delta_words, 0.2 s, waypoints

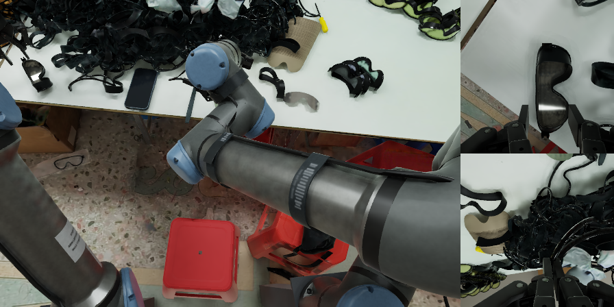R 43 568 563, 20 64 75, -94 -10 34, 4. L -590 662 598, -3 100 0, 81 2 59, 42. Camera 776, 6 91 42, 100 -6 0

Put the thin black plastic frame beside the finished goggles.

R right 117 down 46 away 23 tipaway 1 cw 9 close 4 L right 0 close 1
